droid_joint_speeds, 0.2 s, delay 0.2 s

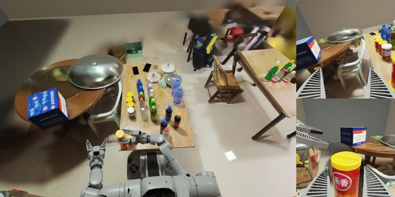R joints -87 -4 -28 -111 -8 -26 48, 435 244 205, 29 93 -24, 95 -30 0, 89. L joints 158 28 -35 -160 -36 26 25, 382 406 270, 90 23 -36, 13 -95 -27, 118. Camera -74 28 1301, 62 -3 -78, -7 -100 -3

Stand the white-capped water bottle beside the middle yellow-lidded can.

[0.00, 0.00, 0.00, 0.00, 0.00, 0.00, 0.00, 0.25, 0.00, 0.00, 0.00, 0.00, 0.00, 0.00, 0.00, 0.01]
